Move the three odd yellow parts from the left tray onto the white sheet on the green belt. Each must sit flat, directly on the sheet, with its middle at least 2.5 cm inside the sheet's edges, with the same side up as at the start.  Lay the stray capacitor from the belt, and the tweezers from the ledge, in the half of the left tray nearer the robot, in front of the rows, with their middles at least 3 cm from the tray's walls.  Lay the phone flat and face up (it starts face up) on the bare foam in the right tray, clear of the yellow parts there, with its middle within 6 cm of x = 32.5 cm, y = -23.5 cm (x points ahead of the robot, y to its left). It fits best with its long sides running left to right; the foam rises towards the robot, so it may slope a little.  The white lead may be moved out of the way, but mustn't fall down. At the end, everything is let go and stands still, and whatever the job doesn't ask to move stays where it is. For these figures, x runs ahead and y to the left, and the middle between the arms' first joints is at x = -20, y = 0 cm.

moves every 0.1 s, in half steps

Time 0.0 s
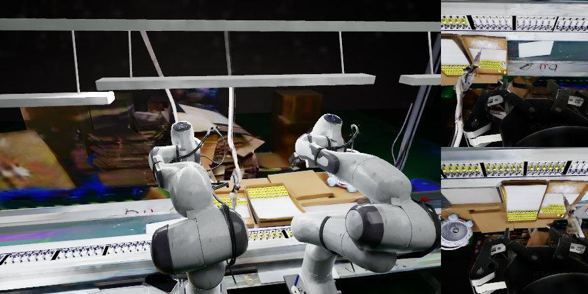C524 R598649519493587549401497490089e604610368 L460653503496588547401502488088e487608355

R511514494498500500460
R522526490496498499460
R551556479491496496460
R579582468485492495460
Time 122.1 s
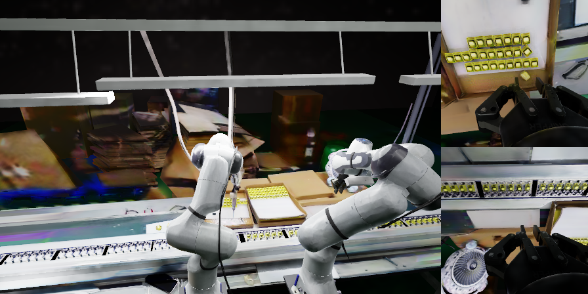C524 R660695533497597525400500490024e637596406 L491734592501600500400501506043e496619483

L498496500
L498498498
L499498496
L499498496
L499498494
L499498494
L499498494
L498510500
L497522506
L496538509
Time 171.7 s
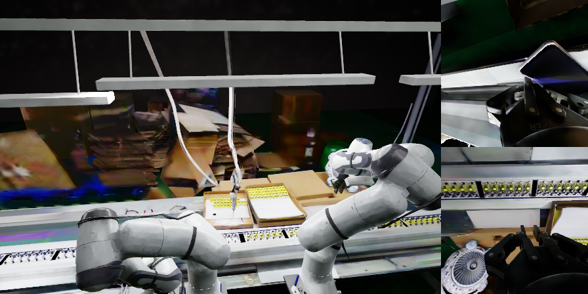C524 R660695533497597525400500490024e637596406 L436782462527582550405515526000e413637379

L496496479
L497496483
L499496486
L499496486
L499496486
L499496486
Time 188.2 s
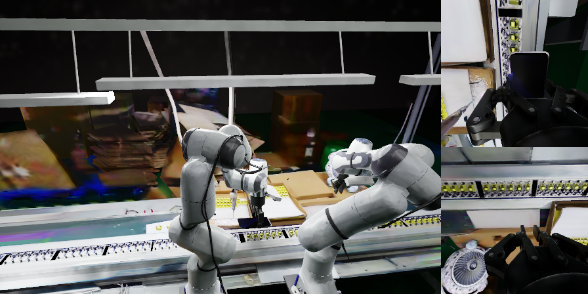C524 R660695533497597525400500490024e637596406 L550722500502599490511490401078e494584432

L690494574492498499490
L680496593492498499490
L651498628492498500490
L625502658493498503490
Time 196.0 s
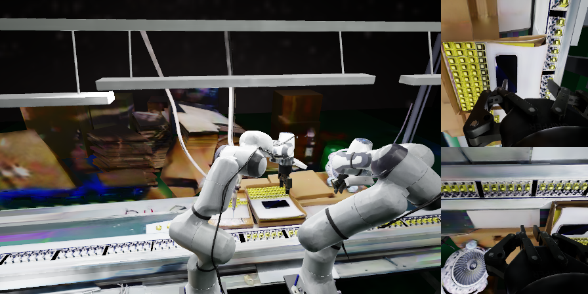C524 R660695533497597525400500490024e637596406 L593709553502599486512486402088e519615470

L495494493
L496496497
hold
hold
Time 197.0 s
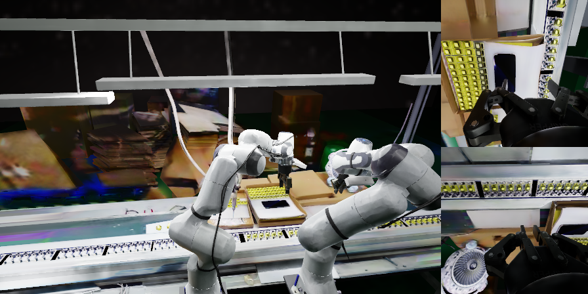C524 R660695533497597525400500490024e637596406 L592708552503599486512486402088e518613470

L499502504
L500502502
hold
hold
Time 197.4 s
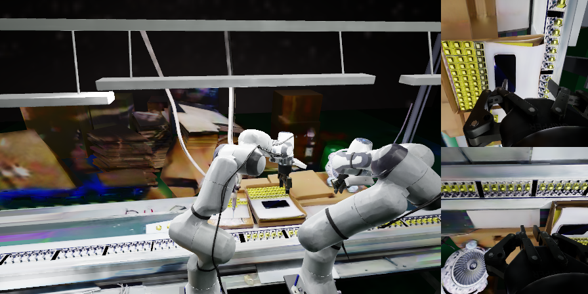C524 R660695533497597525400500490024e637596406 L592708552503599486512486402088e518613470

hold
hold
hold
hold
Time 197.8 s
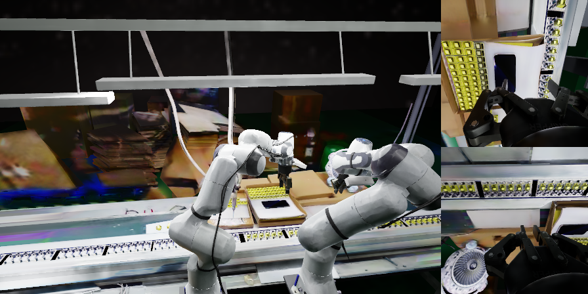C524 R660695533497597525400500490024e637596406 L592708552503599486512486402088e518613470

hold
hold
hold
hold
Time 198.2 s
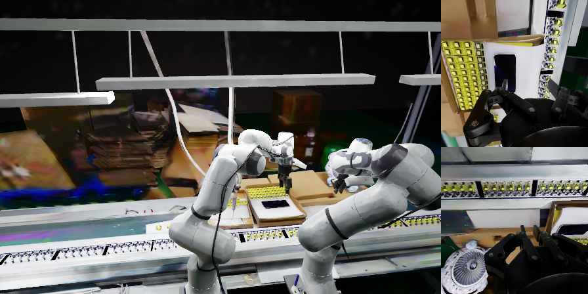C524 R660695533497597525400500490024e637596406 L592708552503599486512486402088e518613470

done
